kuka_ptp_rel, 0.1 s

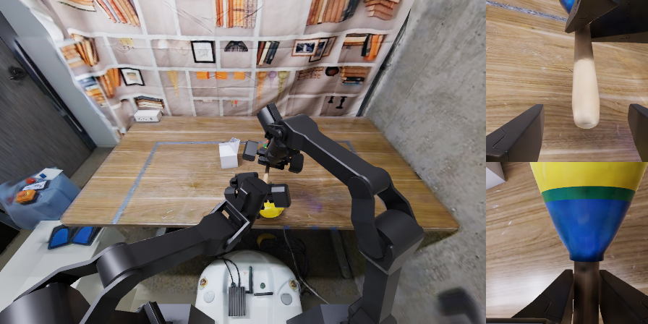R joints 26 114 109 -59 5 37, 438 -53 178, 42 10 -90, -17 -97 -19, 11. L joints -47 87 47 16 -21 -33, 347 -30 176, 85 -37 -38, -23 -90 37, 46. Camera -3 30 641, 70 1 -72, 0 -100 -1

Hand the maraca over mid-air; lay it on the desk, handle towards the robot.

R: GRIP(0.0)
L: PTP_REL {A1 0.18, A2 0.61, A3 0.41, A4 0.21, A5 0.20, A6 0.06}
L: GRIP(44.8)
